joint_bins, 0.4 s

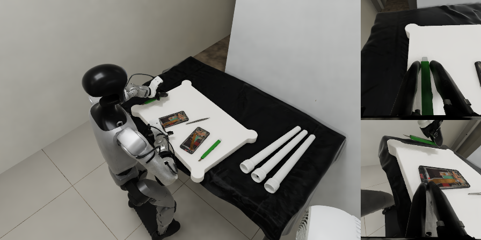R joints -25 -36 67 -16 17 16 -6, 230 63 56, 48 79 -38, 87 -38 31, 0. L joints -14 35 3 -2 -37 46 4, 375 242 80, 84 -1 -54, 0 -100 1, 16. Camera -189 -674 1015, 40 55 -73, 81 -59 0

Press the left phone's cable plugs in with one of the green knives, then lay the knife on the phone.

128 128 128 128 128 128 128 0 103 130 100 139 134 126 101 0
